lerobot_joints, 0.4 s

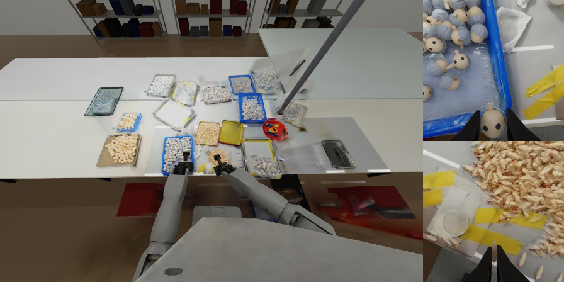R joints -9 -21 55 79 -48 -39 -23, 432 15 53, 34 25 -91, 43 -90 -8, 5. L joints -16 6 -2 -92 5 50 1, 438 231 92, 43 -4 -90, -4 -100 3, 25. Torso joints -39. Base. Head 0 62. Camera 162 59 983, 48 1 -88, 2 -100 0
{"right_j1.pos": -9.3, "right_j2.pos": -20.7, "right_j3.pos": 55.0, "right_j4.pos": 78.8, "right_j5.pos": -48.2, "right_j6.pos": -38.5, "right_j7.pos": -23.4, "right_grip.pos": 6, "left_j1.pos": -15.6, "left_j2.pos": 5.5, "left_j3.pos": -2.0, "left_j4.pos": -91.8, "left_j5.pos": 5.4, "left_j6.pos": 50.3, "left_j7.pos": 0.9, "left_grip.pos": 28, "t1.pos": -38.7, "forward.pos": 0.0, "left.pos": 0.0, "turn_left.pos": 0.0, "pan.pos": 0.0, "tilt.pos": 61.8}

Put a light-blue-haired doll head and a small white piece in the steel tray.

{"right_j1.pos": -10.7, "right_j2.pos": -31.4, "right_j3.pos": 61.1, "right_j4.pos": 80.8, "right_j5.pos": -41.6, "right_j6.pos": -21.2, "right_j7.pos": -7.0, "right_grip.pos": 4, "left_j1.pos": -15.3, "left_j2.pos": 17.8, "left_j3.pos": -12.8, "left_j4.pos": -90.3, "left_j5.pos": 6.7, "left_j6.pos": 34.2, "left_j7.pos": 19.3, "left_grip.pos": 24, "t1.pos": -38.7, "forward.pos": 0.0, "left.pos": 0.0, "turn_left.pos": 0.0, "pan.pos": 0.0, "tilt.pos": 61.7}
